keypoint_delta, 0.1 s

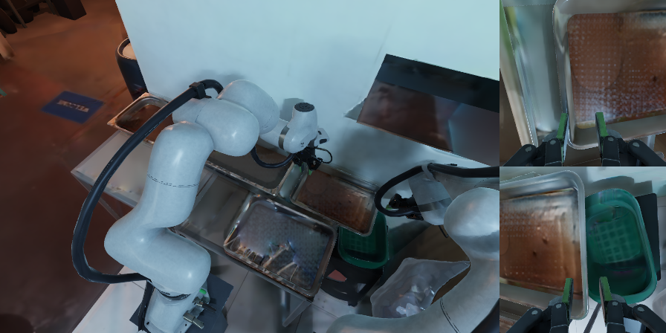R 566 943 498, -25 91 34, 80 39 -45, 34. L 247 937 689, 17 98 -6, 85 -18 -50, 35. Camera 1066, 0 80 60, 100 0 0

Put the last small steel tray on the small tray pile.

R500501502500499500500499500 L512502502501500499493500502
